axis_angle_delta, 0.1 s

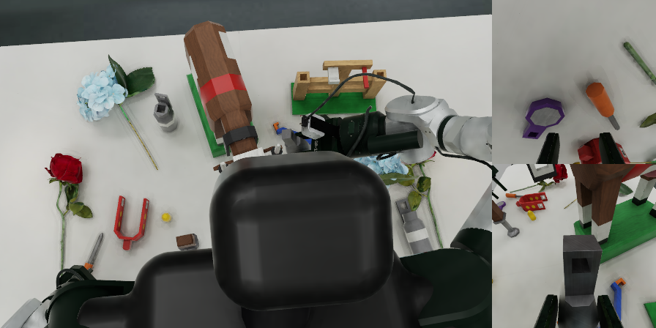R 327 -118 126, 7 80 -59, 98 -18 -12, 37. L 76 362 52, 34 -8 -94, 76 61 22, 36. Camera 60 26 1192, 22 -2 -98, -8 -100 0

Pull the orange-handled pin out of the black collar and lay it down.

right position: 0.8 -3.9 0.6; rotation: -0.54 0.12 -0.83 16.7; gripper: 0.0
left position: 0.8 -1.5 0.1; rotation: 0.57 -0.05 -0.82 18.2; gripper: 3.7
